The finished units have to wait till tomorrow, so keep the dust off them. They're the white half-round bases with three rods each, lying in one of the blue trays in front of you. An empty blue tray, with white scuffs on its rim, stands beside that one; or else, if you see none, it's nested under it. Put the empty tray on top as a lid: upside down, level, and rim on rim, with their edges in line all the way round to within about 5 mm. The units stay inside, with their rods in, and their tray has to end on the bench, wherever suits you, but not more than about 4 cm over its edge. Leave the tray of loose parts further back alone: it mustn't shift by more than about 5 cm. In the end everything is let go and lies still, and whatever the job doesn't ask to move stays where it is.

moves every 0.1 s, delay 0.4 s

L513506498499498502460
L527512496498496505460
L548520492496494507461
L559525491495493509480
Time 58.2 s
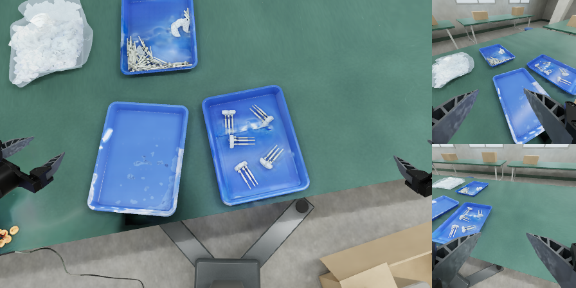C571 R589655300468559574592501539082e607575187 L395653303535557574591500458083e388611179

L568525491495494509492
L568525492496493508500
L568526493496493508500
L568527494496493508500e538547524
L568528496496493507500e540544530
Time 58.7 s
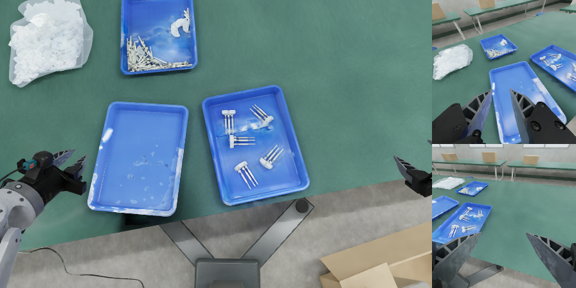C571 R589655300468559574592501539082e607575187 L412663301516566573594511469031e393617178

L567532496495493507500
L562539498495493508500
L558543501495493510500
L544542503495495507500e547521527
L526538507496496505500
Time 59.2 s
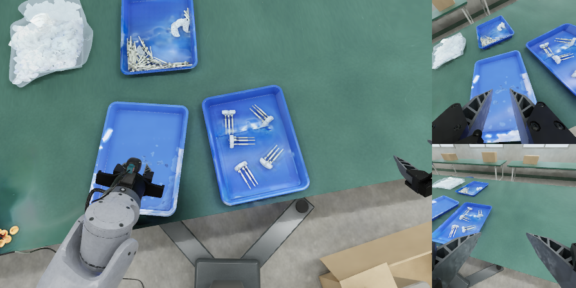C571 R589655300468559574592501539082e607575187 L442679299491574567595526484030e409637188

L508522505498497504500
L504506502
hold
hold
hold
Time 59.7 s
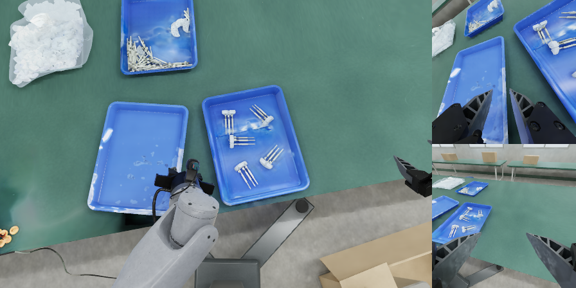C571 R589655300468559574592501539082e607575187 L461698301474576559592538491030e428648202

hold
L497508506
L494515512
L492519516
L492520517
L492518514e488498521
L493515512e488497520
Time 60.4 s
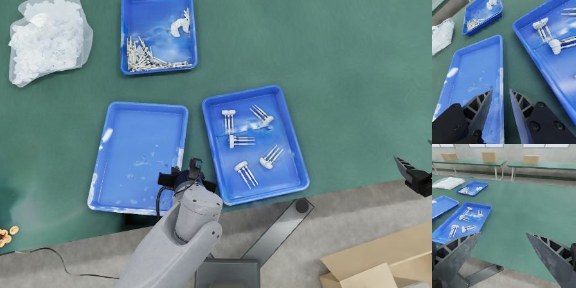C571 R589655300468559574592501539082e607575187 L461701302474576559592538492030e429649205

L494511511
L496510509
L498508506500500500489
L498506505500500500489
L499503502500500500474e494498507
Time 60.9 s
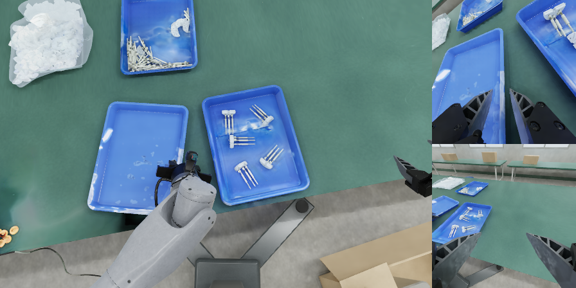C571 R589655300468559574592501539082e607575187 L458709309473576559592538492030e425648213

L499501501500500500479e494498505
L499500501500501500491
L499500500500500500491
L500500500500500500491
hold
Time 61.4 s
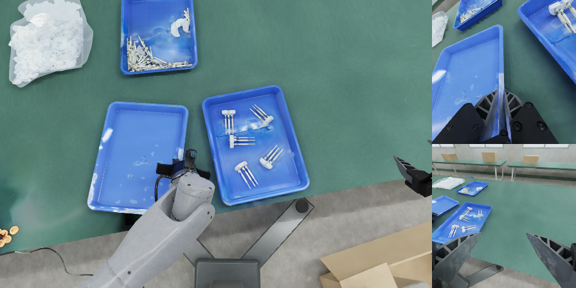C571 R589655300468559574592501539082e607575187 L457712311473576559592538492009e424648216

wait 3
R497503504499497499500 L504491501500499500491
R494507507498494497500 L508481501
R490511513498489495500 L513462502500498497492
R487514516497487494500 L515448502500497495492
R485516518496486494500 L517441504500496490493e514503499
R484515517496486494500 L519443503499497485493e500499512
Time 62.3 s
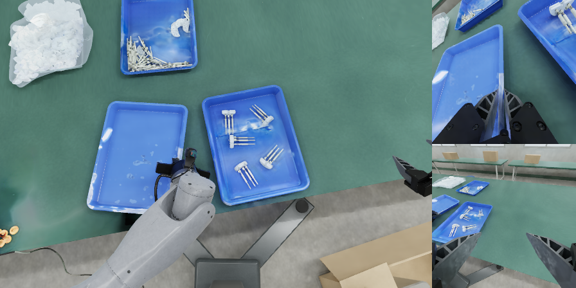C571 R588656301466560573591501541082e608575189 L457710312472576558592539492008e424648216

R485515517497486494500 L518441506501497480493
R485516518497486494500 L517440508501496478493
R485516518496486494500 L517444507500496475493e501499512
R485516517496485494500 L519445508501496474493e486495517
R485515518497486493500 L516448507501496474493
